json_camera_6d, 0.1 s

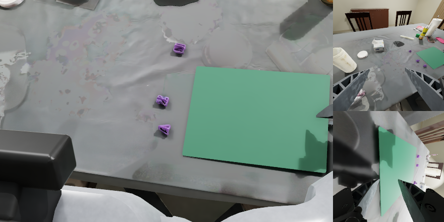R 335 17 830, -62 16 77, -77 -33 -55, 43. L -437 -56 713, 50 -46 73, 85 41 -32, 82. Camera 858, -17 -35 -92
{"right": {"position": [0.335, 0.017, 0.830], "rotation": [-0.168, 0.929, -0.329, -0.768, -0.333, -0.548], "gripper": 0.043}, "left": {"position": [-0.437, -0.056, 0.713], "rotation": [0.151, -0.785, -0.601, 0.851, 0.412, -0.324], "gripper": 0.082}}

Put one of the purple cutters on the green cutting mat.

{"right": {"position": [0.340, 0.010, 0.808], "rotation": [-0.167, 0.929, -0.331, -0.768, -0.333, -0.547], "gripper": 0.062}, "left": {"position": [-0.437, -0.056, 0.713], "rotation": [0.151, -0.785, -0.601, 0.851, 0.412, -0.324], "gripper": 0.083}}
